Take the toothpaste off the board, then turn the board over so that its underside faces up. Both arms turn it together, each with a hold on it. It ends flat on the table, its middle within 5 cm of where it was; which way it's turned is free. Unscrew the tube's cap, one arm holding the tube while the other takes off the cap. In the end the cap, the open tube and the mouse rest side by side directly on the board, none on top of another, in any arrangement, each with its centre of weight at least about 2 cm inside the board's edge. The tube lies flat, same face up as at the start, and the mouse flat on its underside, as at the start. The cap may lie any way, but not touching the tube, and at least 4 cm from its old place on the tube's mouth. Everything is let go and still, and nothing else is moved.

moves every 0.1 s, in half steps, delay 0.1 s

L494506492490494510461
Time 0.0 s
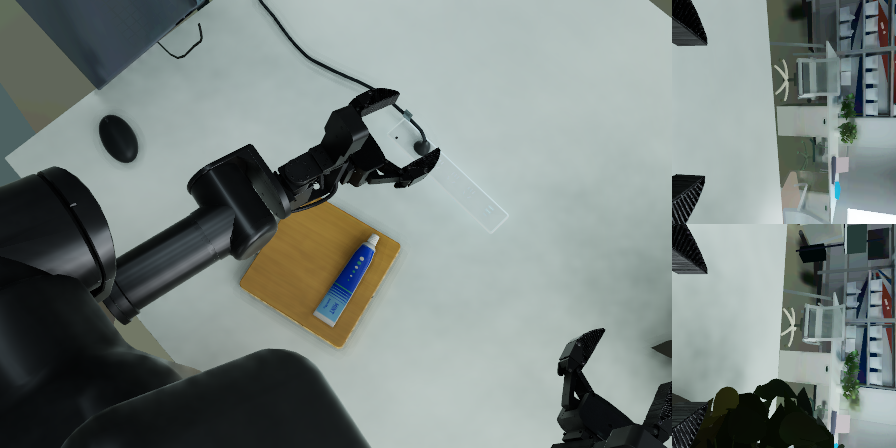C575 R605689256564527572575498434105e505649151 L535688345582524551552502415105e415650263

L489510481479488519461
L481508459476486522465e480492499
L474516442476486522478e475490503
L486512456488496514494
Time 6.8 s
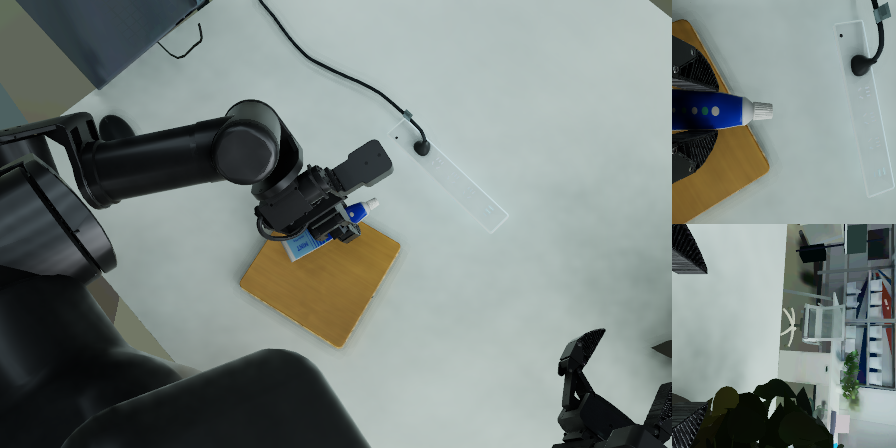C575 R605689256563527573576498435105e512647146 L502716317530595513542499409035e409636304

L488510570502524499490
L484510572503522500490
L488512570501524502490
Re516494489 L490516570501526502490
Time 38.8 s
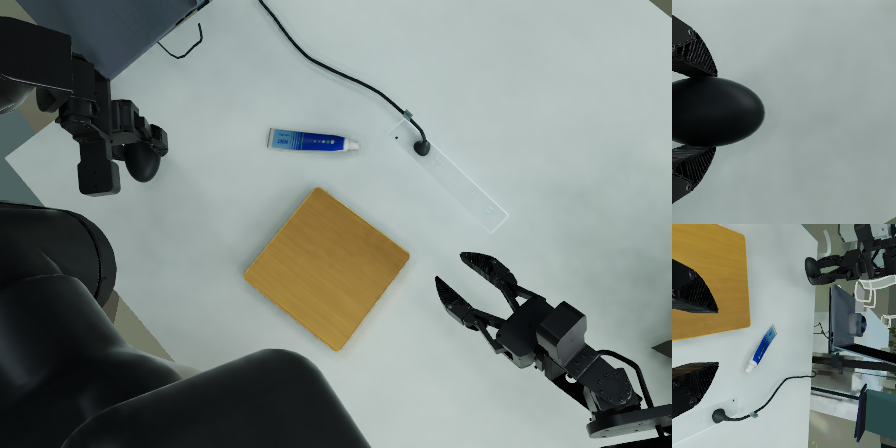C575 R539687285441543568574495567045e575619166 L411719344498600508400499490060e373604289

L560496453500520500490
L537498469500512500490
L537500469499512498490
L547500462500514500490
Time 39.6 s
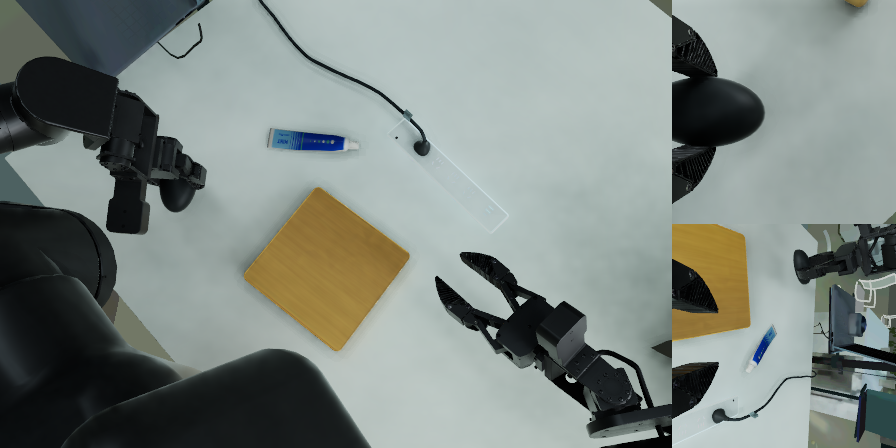C575 R539687285441543568574495567045e575619166 L429718330500600508401499511060e374606288

L562500457500516500490
L544500472500512500490
L541502471499512498490
L552502466502516499490
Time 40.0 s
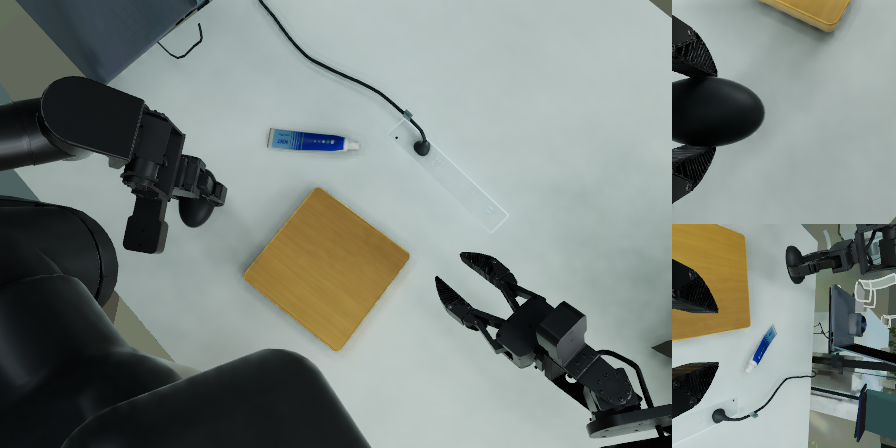C575 R539687285441543568574495567045e575619166 L439718323501600508402499520060e375608291

L562500457502518499490
L543500470499512498490
L544502472499512498490
L551504465500516500490
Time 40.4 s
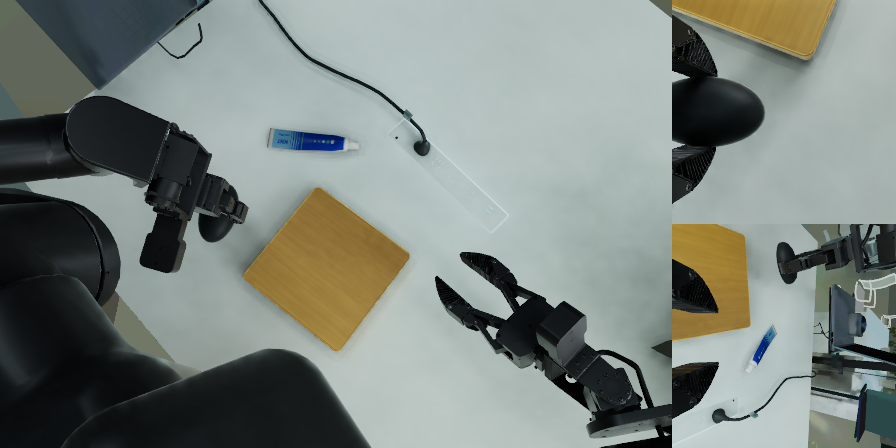C575 R539687285441543568574495567045e575619166 L449718314502600507405499531060e379612293

L564504455502520499490
L542502473502512499490
L544506472499512498490
L551510465500518500490
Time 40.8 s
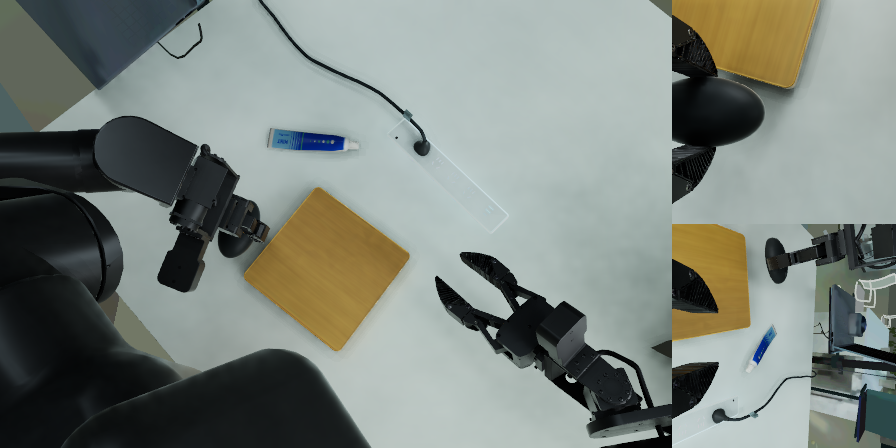C575 R539687285441543568574495567045e575619166 L459719307502600508409499542060e383618295

L561510455500522497490
L543506470500514497490
L543510470499516498490
L551518465500522500490
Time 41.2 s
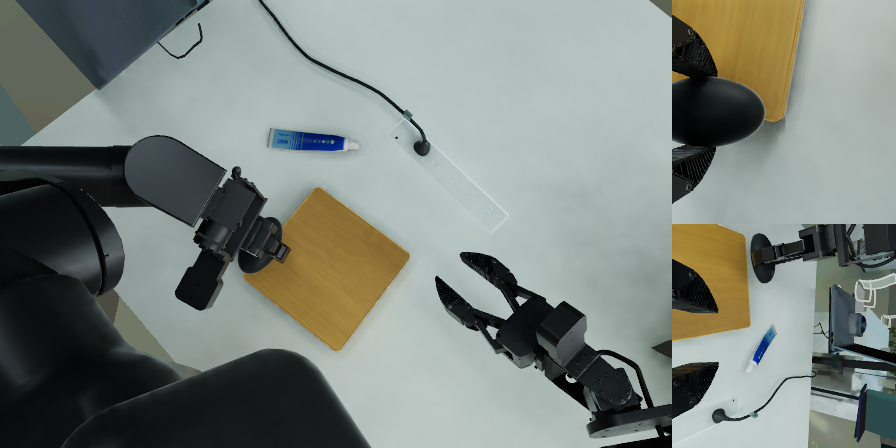C575 R539687285441543568574495567045e575619166 L467721301504600507414499551060e389625296

L553518463500522500490
L545520471500516500490
L539526475502510499490
L526526482
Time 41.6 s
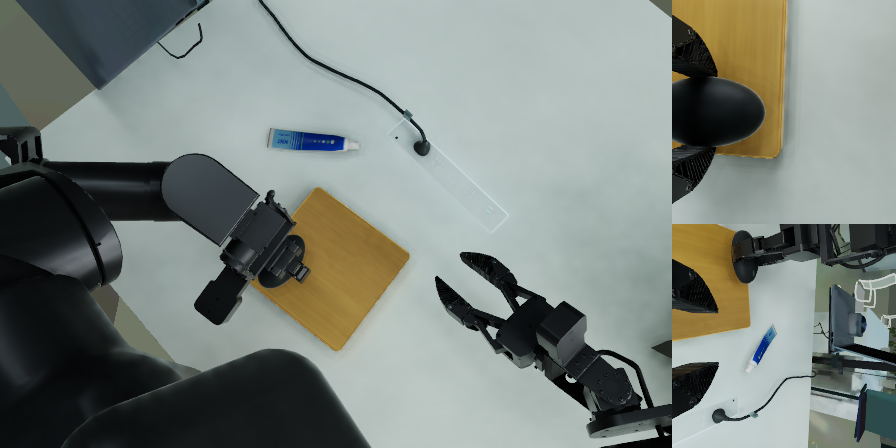C575 R539687285441543568574495567045e575619166 L476725294505600507421499561060e396632295

L517524486
L509520496
L505516497
L503510500500502500525
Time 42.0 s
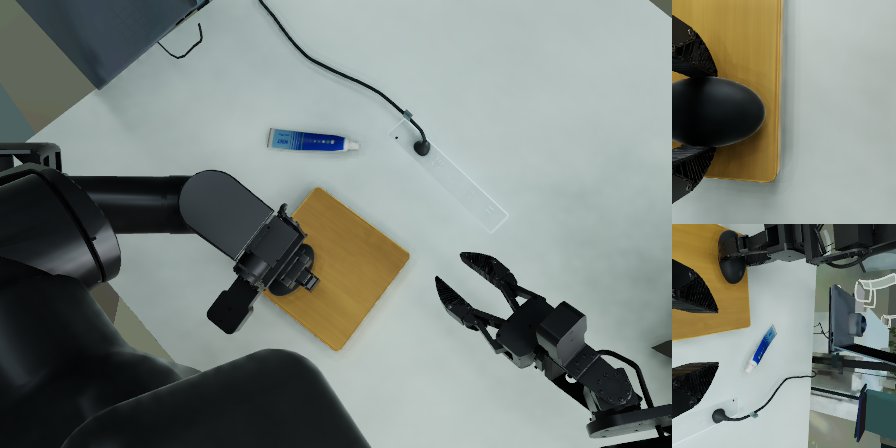C575 R539687285441543568574495567045e575619166 L478729293505600507421499562060e399635293

L502504499500502500525
L503502500500500500521
L500502500500500500509
L500500500
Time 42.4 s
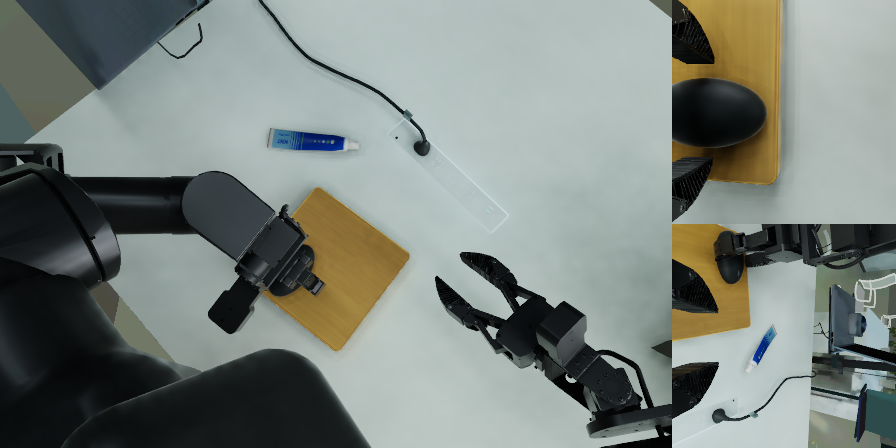C575 R539687285441543568574495567045e575619166 L478730293505600507421500562084e399636293

hold
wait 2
L502468510499496498500
L503436522497492500500
L506444533495478496500
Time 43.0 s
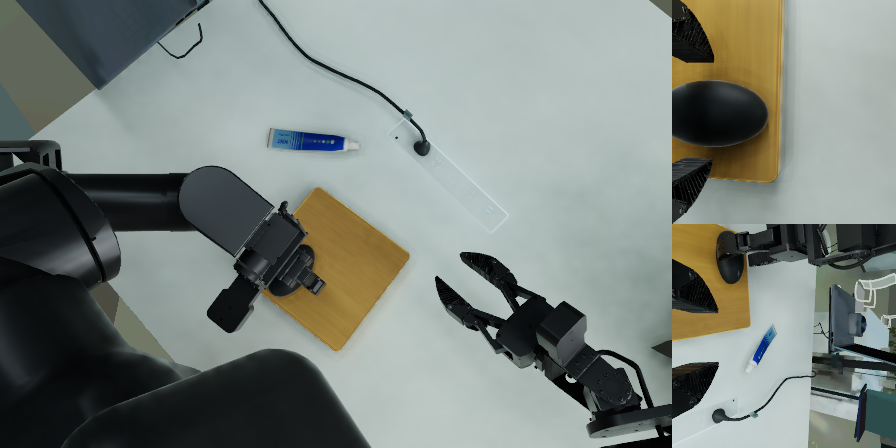C575 R539687285441543568574495567044e575619166 L478724294504600505420500560084e398634294

L506464533491466494500
L501476533488464496500e483484504
L502480538489464495500e487486506
L502484545491464497482
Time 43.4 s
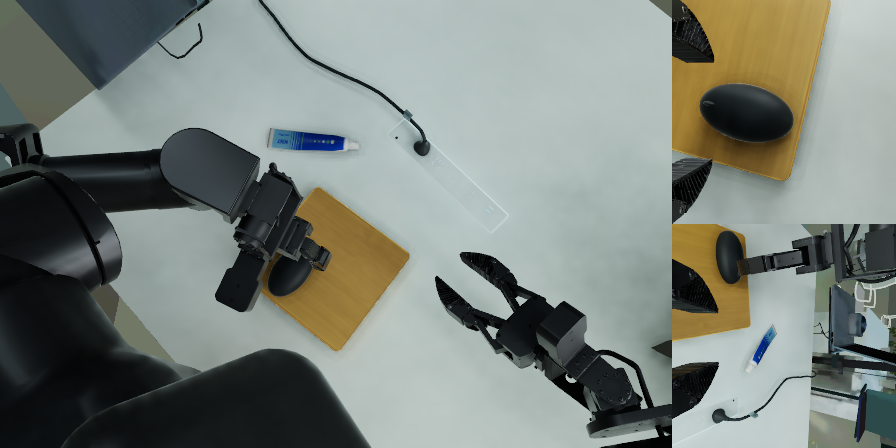C575 R539687285441543568574495567044e575619166 L480717300508600499408508538084e395632295

L502486545488464496482
L505490550489462495486
L504492551489462495494
L505494550489464495500
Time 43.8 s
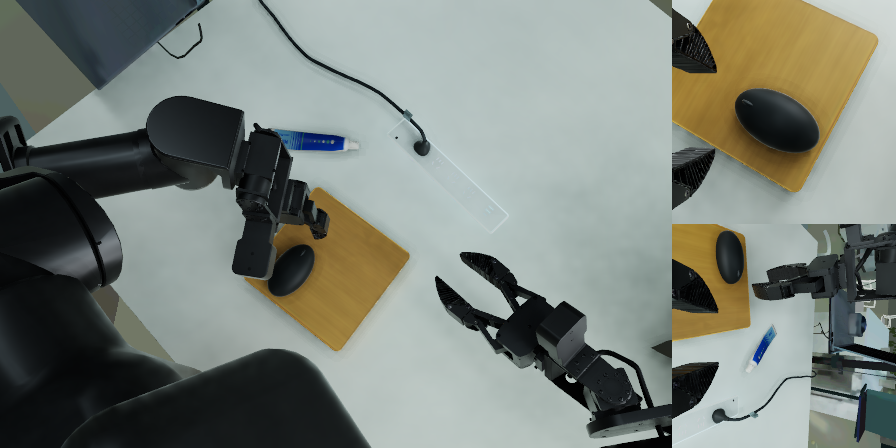C575 R539687285441543568574495567044e575619166 L481715309512599493402513512067e395631294

L506498554489462495500
L507500556488462496500
L508500560489462495500
L509500562489464495500
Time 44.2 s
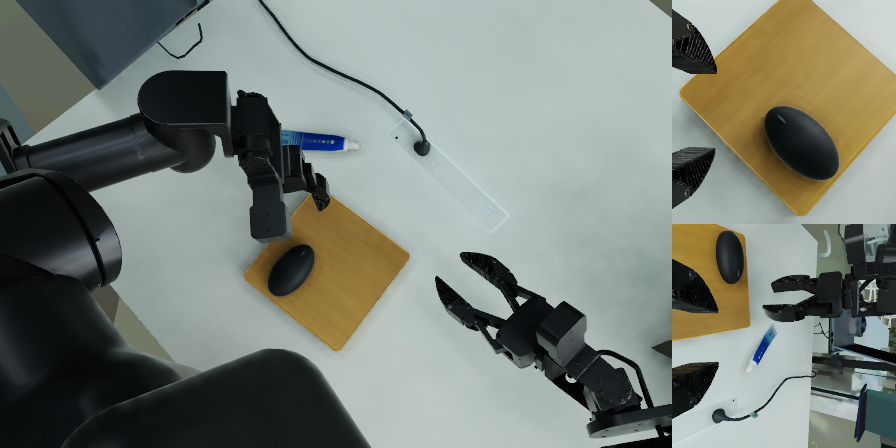C575 R539687285441543568574495567044e575619166 L482715320518598488403516484066e396633293

L510504559488464494500
L508506560489462495500
L508506558489462495500
L510506556488462494500
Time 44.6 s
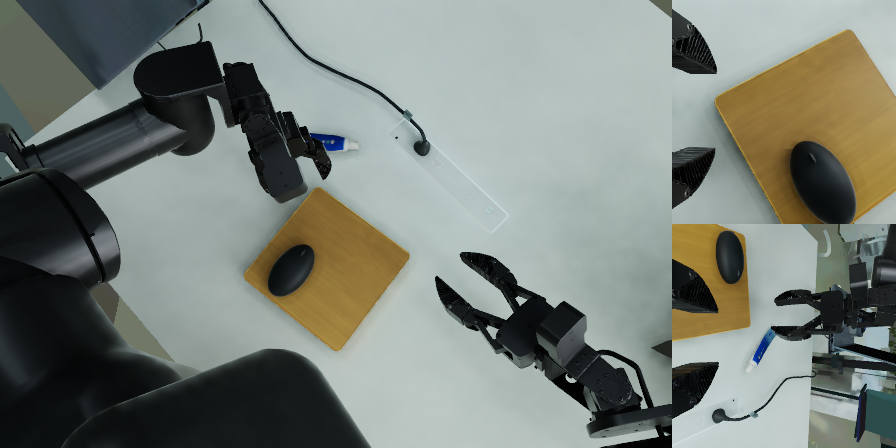C575 R539687285441543568574495567044e575619166 L484716333526595485412517455066e401637293

L508508558487462495500
L509510555487462495500
L509510552489464495500
L507512549489464495500
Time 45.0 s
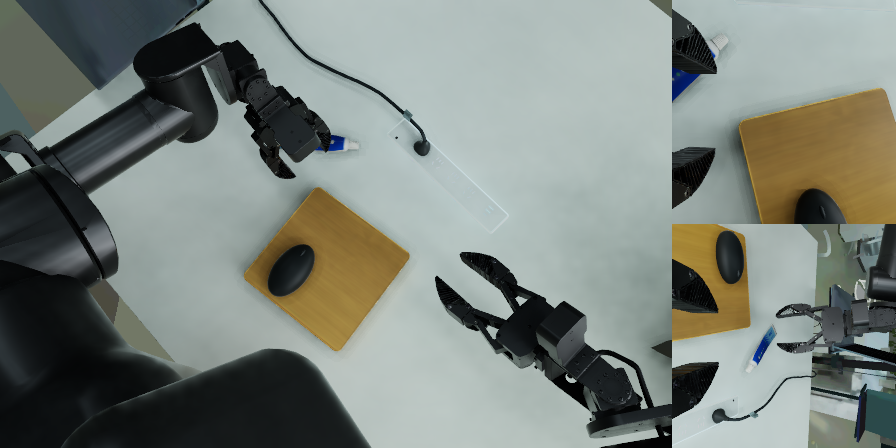C575 R539687285441543568574495567044e575619166 L486718342532594485426515435066e406640293

L508512546488462494500
L508512543488462494500
L507510539488466494500e521510502
L504506524492478496500e511504505
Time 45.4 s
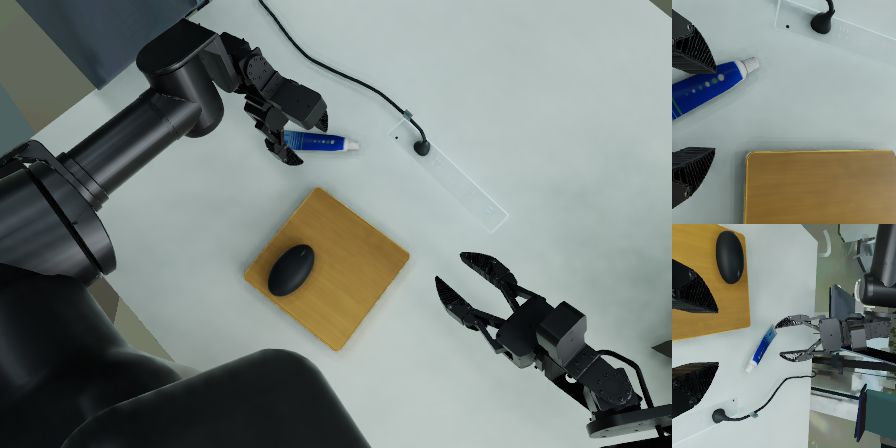C575 R539687285441543568574495567044e575619166 L487721351540591486447511416066e411643292

L502506520493480497500
L504508519492476496500
L505508518493476497500
L503508515493476497500
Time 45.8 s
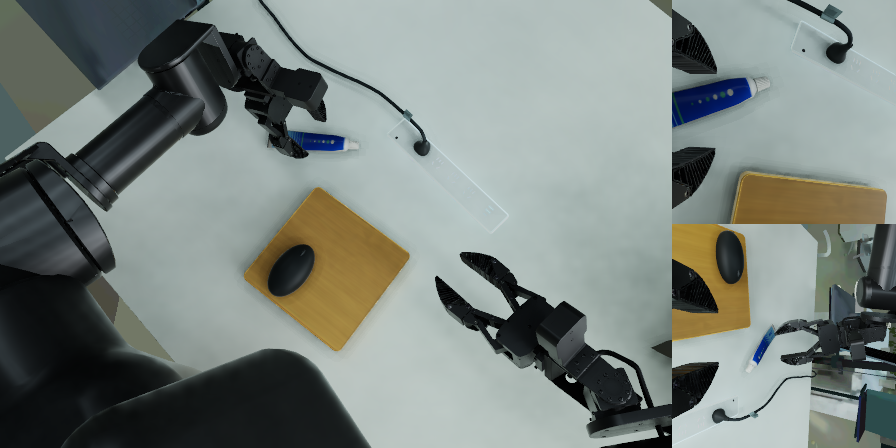C575 R539687285441543568574495567044e575619166 L488722354543589488459507409066e413644292

L503506515492476496500
L502508513492476496500
L501504509496486498500
L502506506492480496500
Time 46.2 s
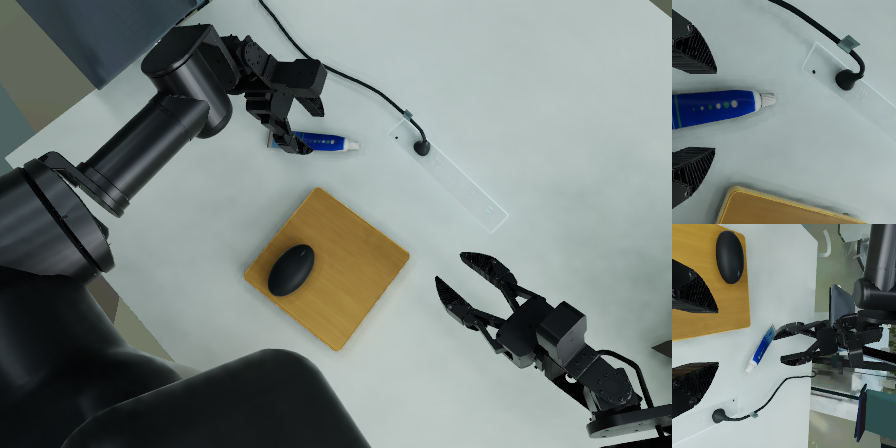C575 R539687285441543568574495567044e575619166 L488724356547588491474503403066e417646289

L501508509489468495500
L502506503493478497500
L503500500499494498500
hold
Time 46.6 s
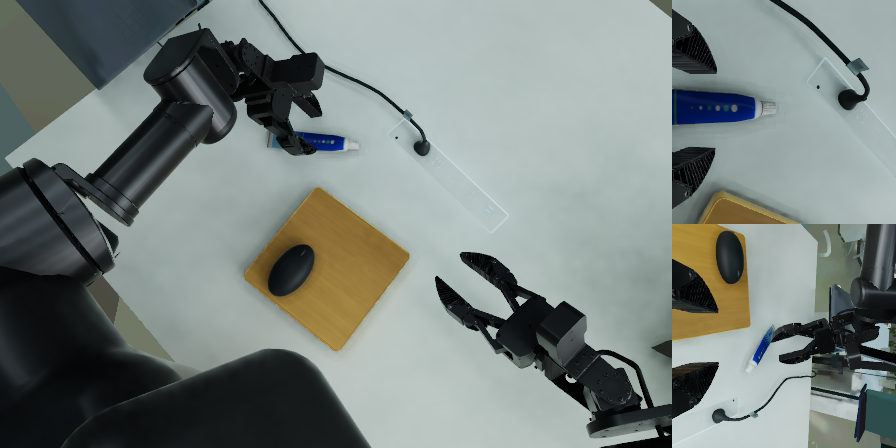C575 R539687285441543568574495567044e575619166 L488725357549587493485500401066e419648288

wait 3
L516526501
L530552501
L523538494
L518528495
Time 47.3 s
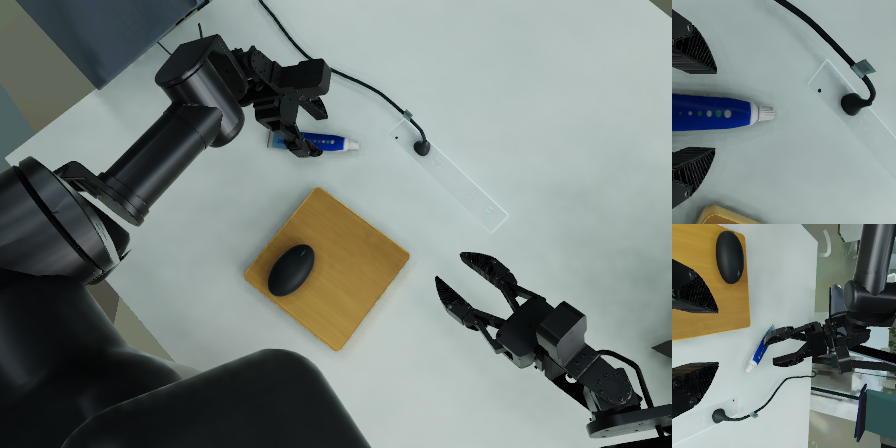C575 R539687285441543568574495567044e575619166 L492732357549587493486500401066e423648290

L520534498
L515526494497500500460
L505508497497500500460
L503498500500500500460
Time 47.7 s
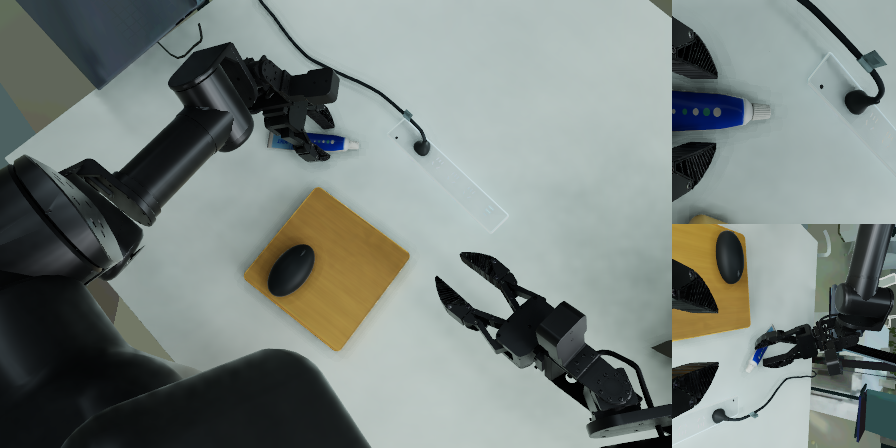C575 R539687285441543568574495567044e575619166 L494736357549587493486500401039e425648290

L502498499500500500461
L500500500500500500466
L499502498500500500466
L499502498500500500466
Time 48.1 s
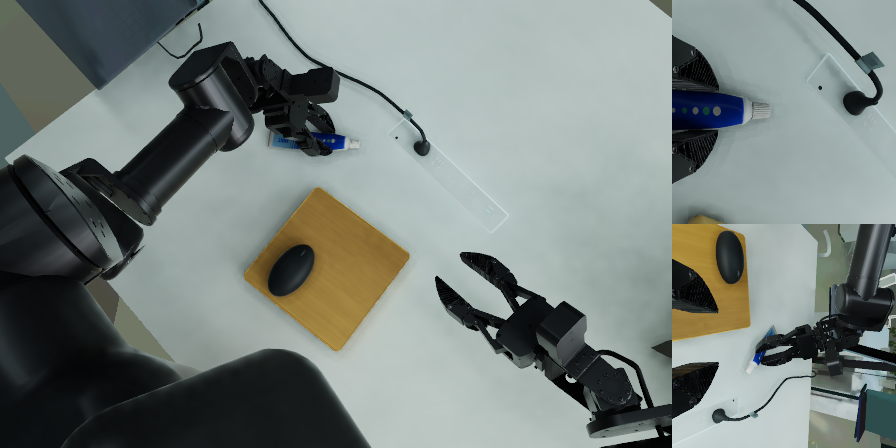C575 R539687285441543568574495567044e575619166 L494735357549587493486499401035e424648290

L494478499
L488456501
L476442507
L465438510
L477462509
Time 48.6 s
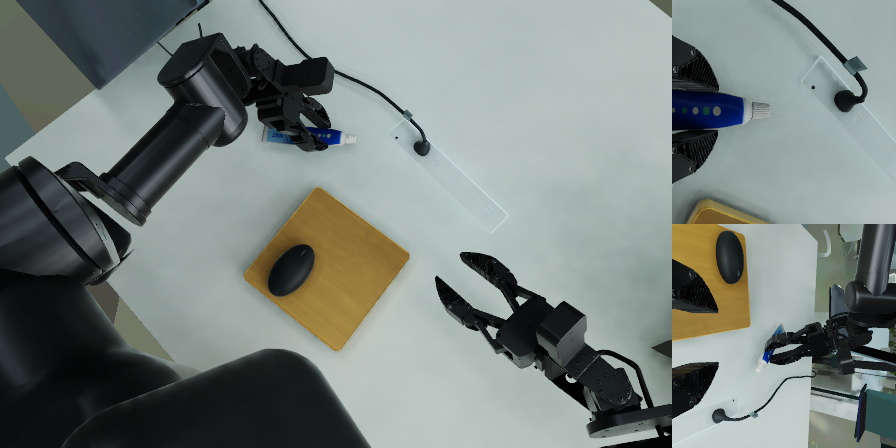C575 R539687285441543568574495567044e575619166 L490724357549587493486500401035e420648289

L492488506e483494504
Le489496505
hold
hold
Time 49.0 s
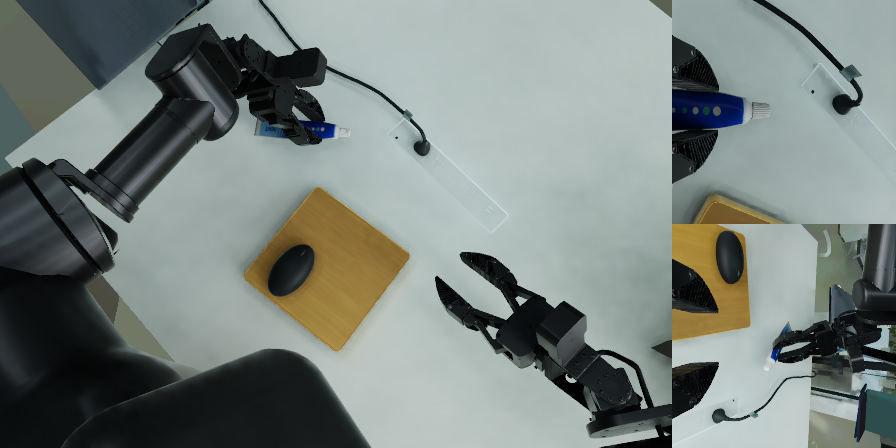C575 R539687285441543568574495567044e575619166 L490724357550587493486500401035e417647289

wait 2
R496502501498502504500 L504474485501512494490
R493506500496504508500 L513448469499522488490
R494506499497502507500 L508454477500518490490
R493508497499502506500 L512468468503516493490
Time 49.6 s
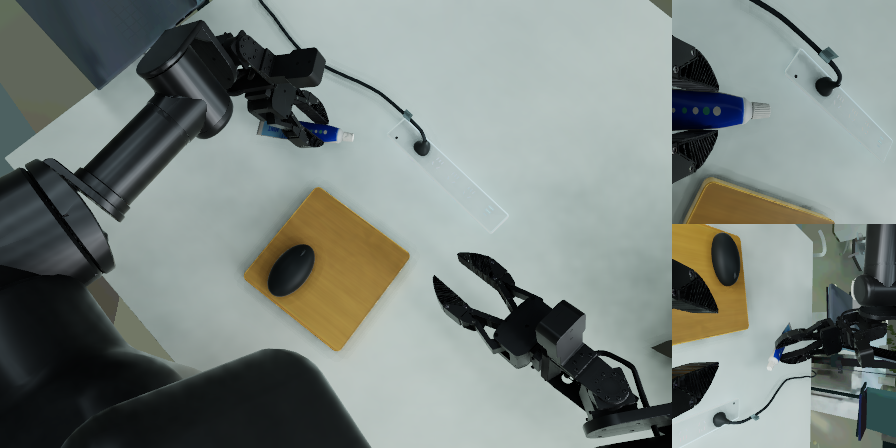C575 R537687285440542568575499566044e574620166 L492716352553584487475501403035e414646287

R492510499497502507500 L519472447500518493490
R489512498497504507500 L525472438499518491490
R489512498496504505500 L528480435499516491490
R485514496496502505500 L527484430499516491490
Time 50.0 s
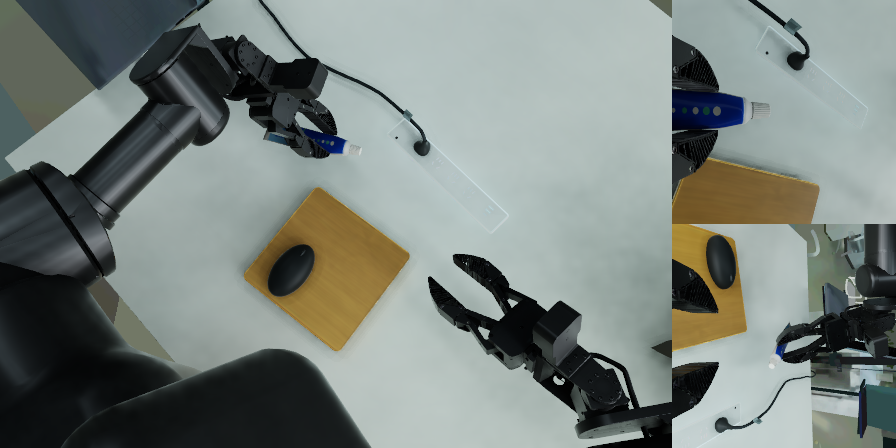C575 R535689285440541569576503565044e573621166 L497711341556580480463503407035e411646284

R484512499497502507500 L527484430499516491490
R486516498497502507500 L525486431500516493490
R488516496498502504500 L527488430500516493490
R487514495498502504500 L527492430498514494490
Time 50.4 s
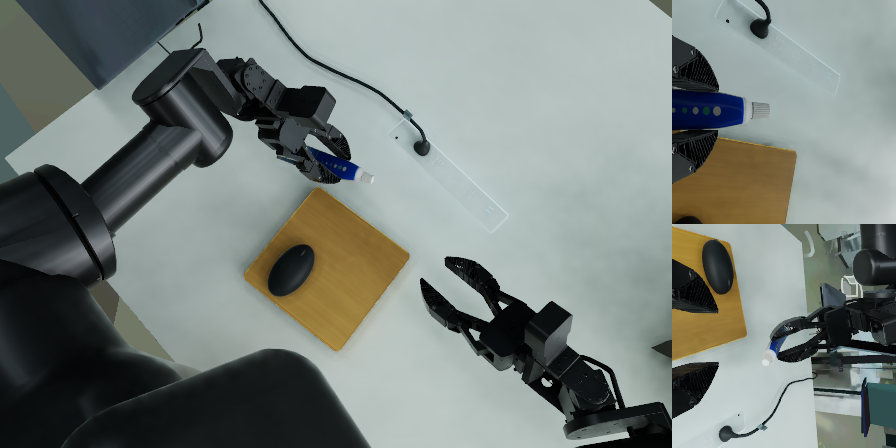C575 R533692284439540569577507564044e572623166 L502708327558577474454505411035e409646279

R485512496497502507500 L527494430500516493490e486496488
R486514498497502507500 L529494429499516491490e486494490
R486514498499502506500 L525494431500516493490
R488514496497504507500 L524494437500516493490
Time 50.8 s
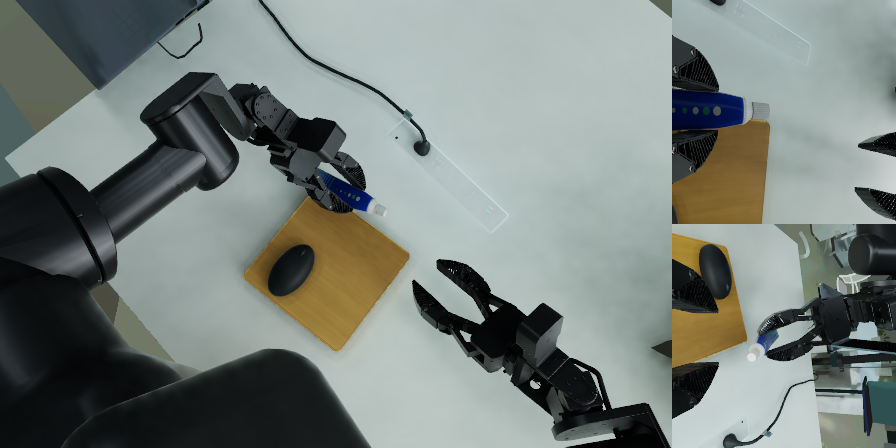C575 R530694284439538569578512562044e571625167 L507706314559574468445508417035e408646276

R488512496496504505500 L522496444499516491490
R491510497498502504500 L518498453498514494490
R491508497 L515500463499510496490
R493508497498500504500 L513498469499508496490
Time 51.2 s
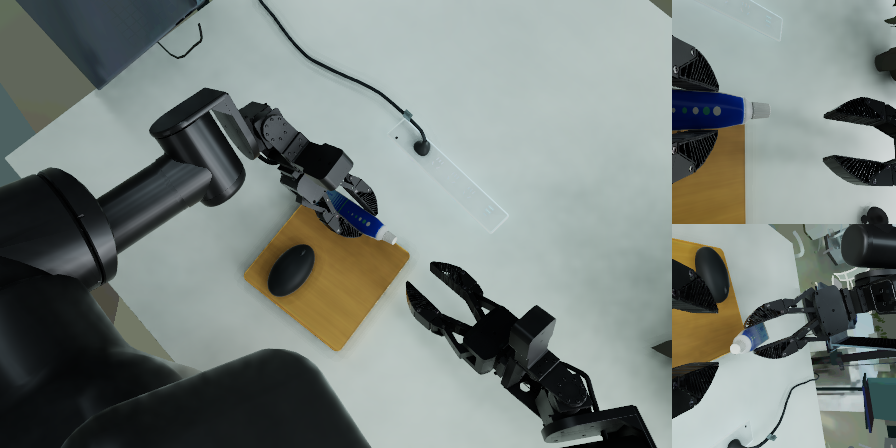C575 R528696284439537570578515561044e570626167 L511706305559572462438510422035e407646276

R496506498 L509498482499506496490
R497504500500502503500 L506500484499508496490e496496512
R496504498498502504500 L506500484499510496490e496496515
R496504498 L507500485499510496490
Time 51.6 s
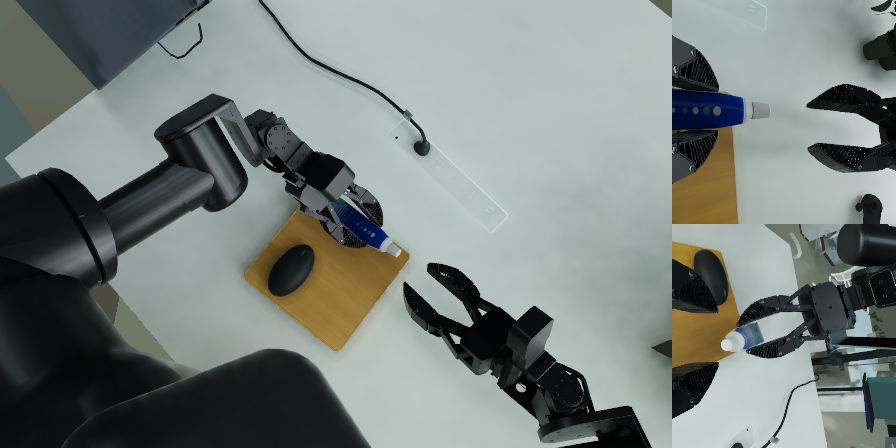C575 R527696283438536570578517560044e569627167 L512706302558570458434511426035e407646276

R497504500498502504500 L508500487501510494490
R497506500 L505500487501510494490
R498506497498502504500 L507498485499510496490
L506500491499506496490
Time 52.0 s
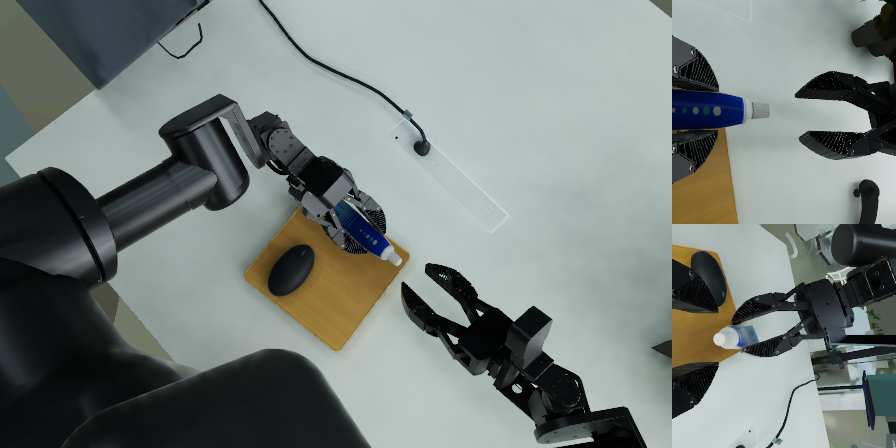C575 R527697283438535570578520559044e569627167 L513706299558568455430514430035e407646278

L503500498
hold
hold
hold
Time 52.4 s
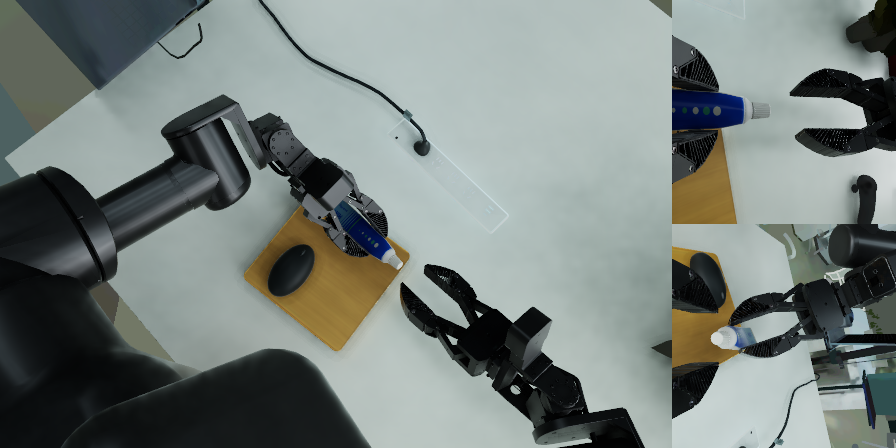C575 R527697283438535570578520559044e568628168 L513706299558567454429514431035e408646278

R484510519
R467522537
R461520539
R469520529
R485512513499498498460
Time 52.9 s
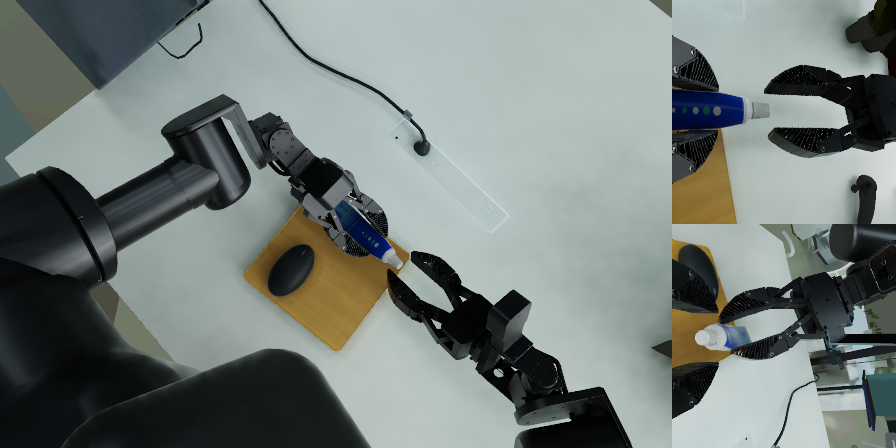C575 R521701291438535571579520559039e566631173 L513706299558567454429514431035e408646278

R492506503500498500460
R499504498500500500466
R499502498500500500484
R499500498500500500484
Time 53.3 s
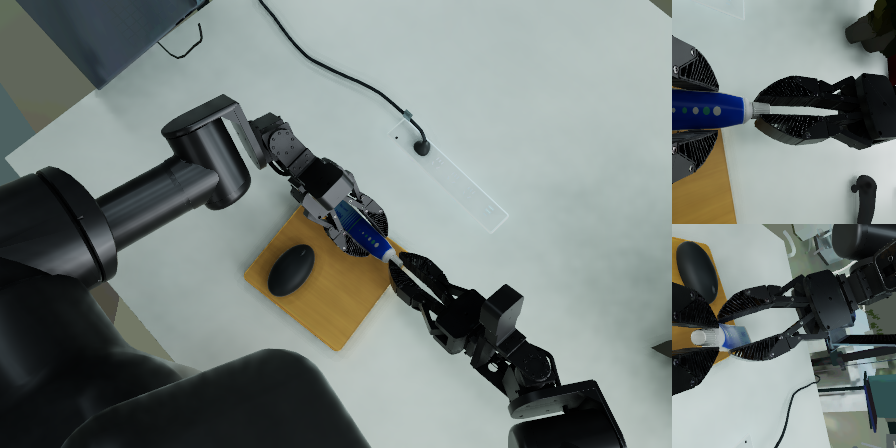C575 R520701291438535570578513562017e565632175 L513706299558567454429514431035e408646278

R497500500500500500484
R499500498528484466490
R499500498558466433490
R500502500567462424490 L498500501
R500502500567462424490
R501502502565462425490 L498500501
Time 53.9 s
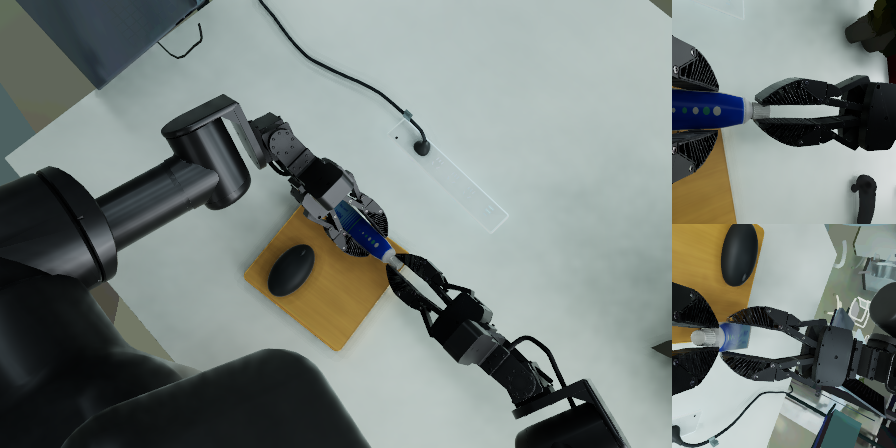C575 R520701290439535571552450569017e566631178 L513706299558567454429514431035e408646278

R501500502565462425490 L500500503
R501500502567462424490 L500500503
R501498502567460424490 L498500501
R501496502567462422490
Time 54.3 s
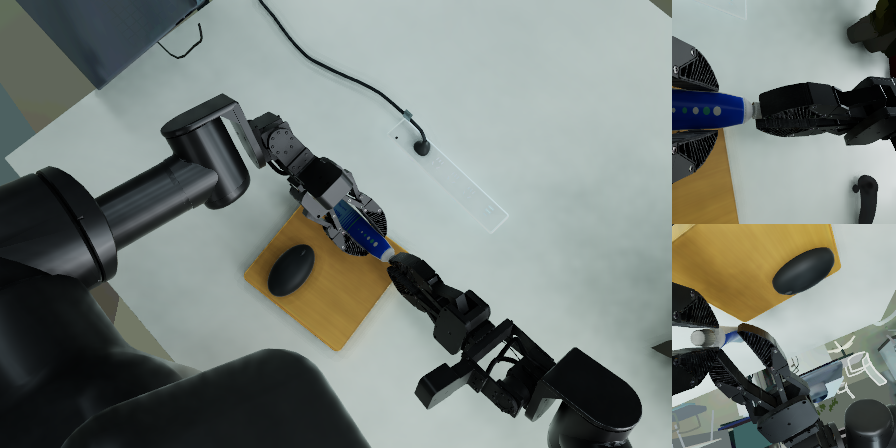C575 R520702290438535571483407531017e569627182 L513706299558568455429514431035e408646279

R501496502568462423490 L500498500
R497494500567462424490
R498494501567462424490 L499502498
R497494500568462426490
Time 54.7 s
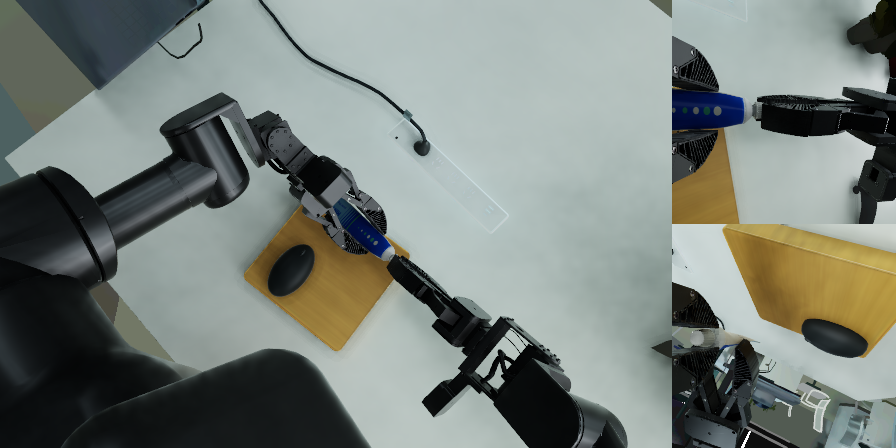C575 R520702290438535570436426481017e571625180 L513706300559567455429515431035e408646279

R497494502568462426490 L497502500
R496494501568462426490
R496496501566462427490 L496504501
R496498501566462427490 L497504500
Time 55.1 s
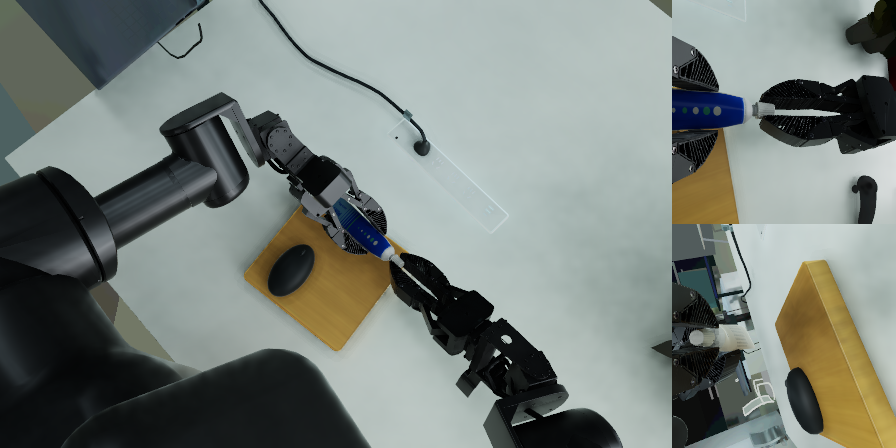C575 R521702290438535571425501434017e572624181 L512706300558567454429514431035e408646279

R495496503568462426490 L498502501
R499494498539478458490
R504492495509494492490
R508490487
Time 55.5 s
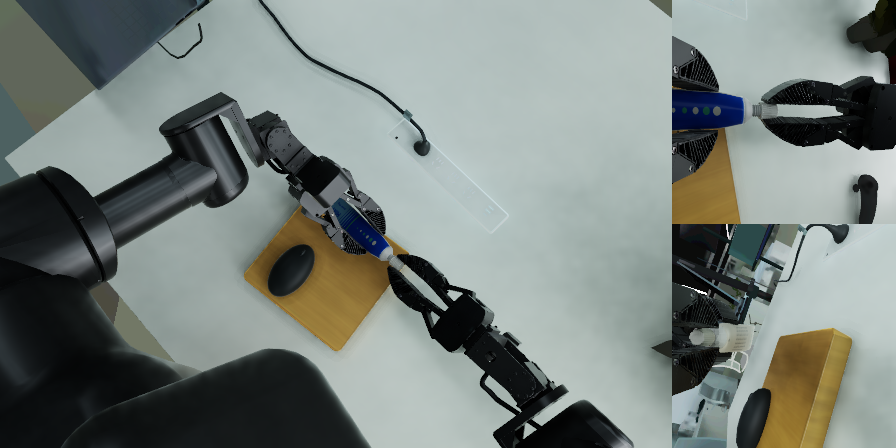C575 R521701289438534571438535429017e572624183 L512706300558567454429514431035e408646279

R513488484
R512492486
R509488492
R505486494
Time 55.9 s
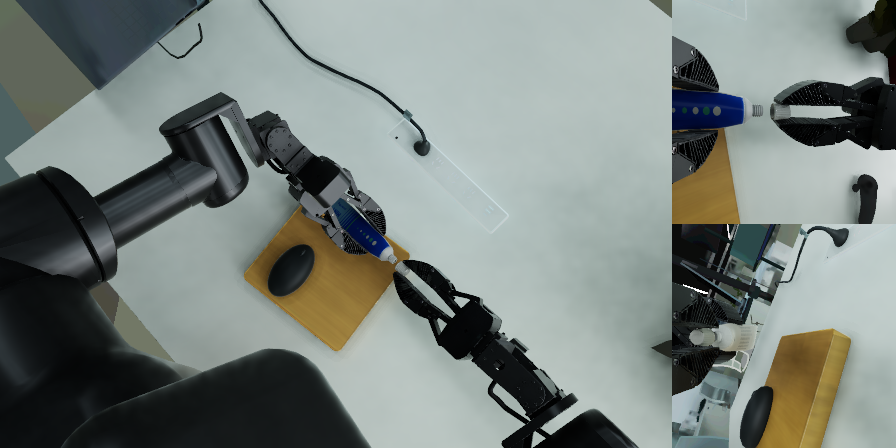C575 R523700287438534571439535429017e574622181 L512706300558567454429514431035e408646279

R507486495
R507486495
R507486495
R508488494
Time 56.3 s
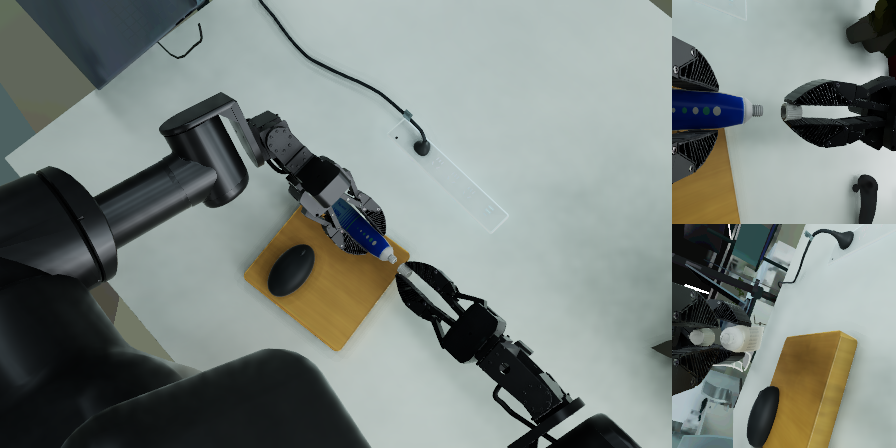C575 R524696286438534571439535429017e575620179 L512706300558567454429514431035e408646279

R505492497
R504496499
hold
hold
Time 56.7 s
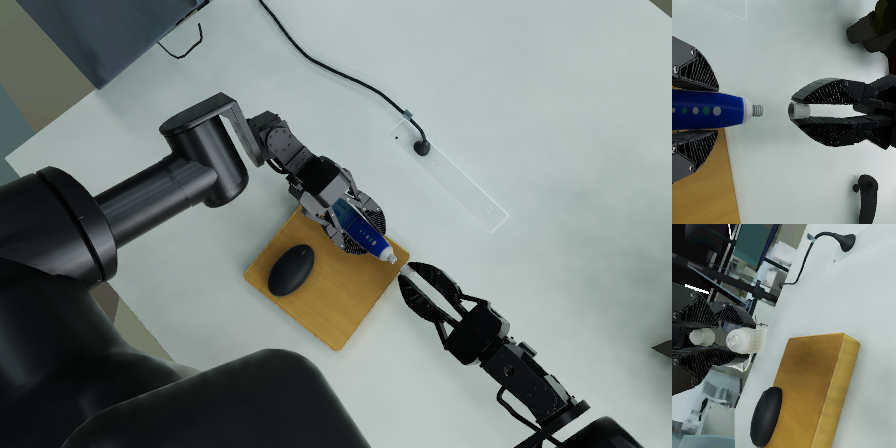C575 R524697285439537570439534429017e577617178 L512707300557568455429513430035e408646279

hold
R495506496487500492490 L500502500501498509490
R487514492474500484490 L500506500504494517490
R466514487473498482490 L503508493506494515490
R454522483473498482490 L503514491505494514490
R446532479473498482490 L500520490503494515490
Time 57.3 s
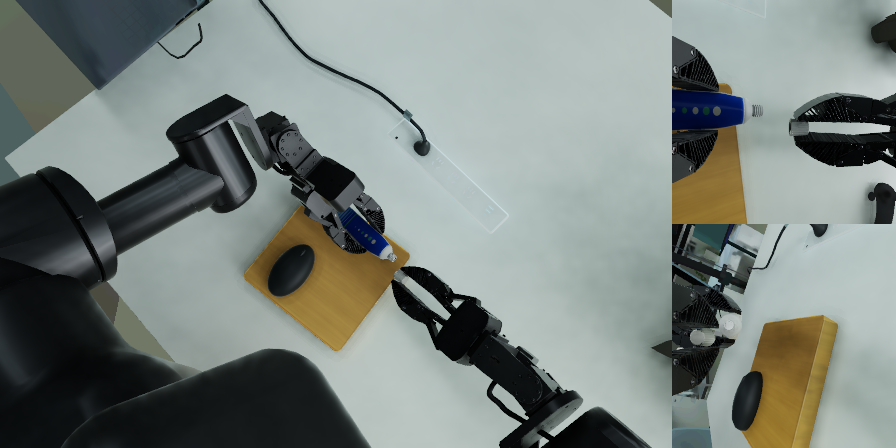C575 R520702282445556562442527423017e579613180 L512709300552576460432509427035e409646278

R440536481476498483490 L500524490503494515490
R454526486485498489490 L501516492502496510490
R456530486486498490490 L503520491501496509490
R458546485481500487490 L503528493502494510490
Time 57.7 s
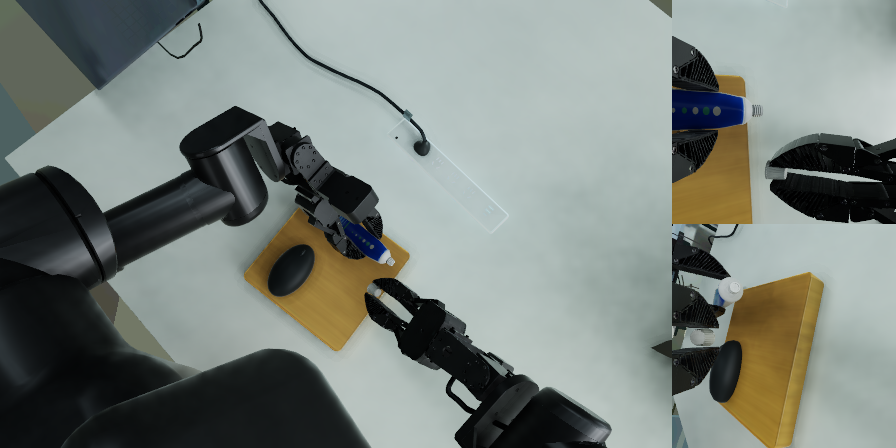C575 R512709279452570552444521420017e578613188 L511714300546581464434504425035e410647276

R451538485482496488490 L501526492502496510490
R453542489482498488490 L503530493502496510490
R460554491478500486490 L501538494504494512490
R465538495485498493490 L503528493501496509490e508502509
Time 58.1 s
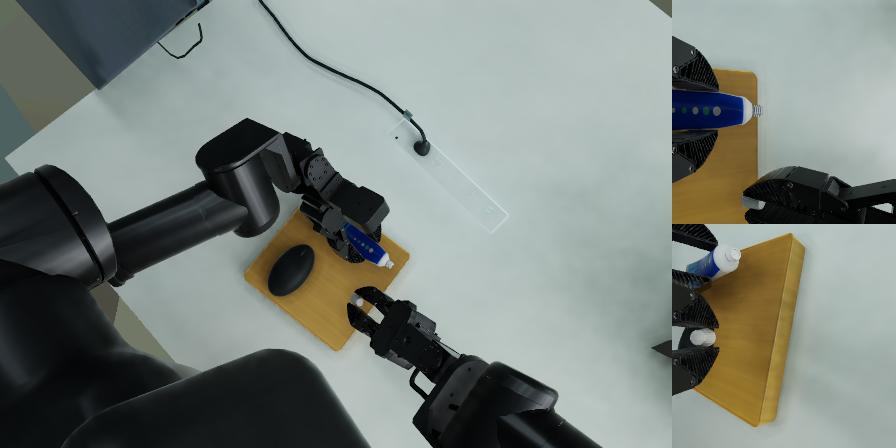C575 R503720275459582540446514417017e575616197 L511722299540586469438501422035e413648276

R478528503 L503522493e502498513
R487536502499500498490 L499526498
R484534499 L499526496
R487526499 L500520497
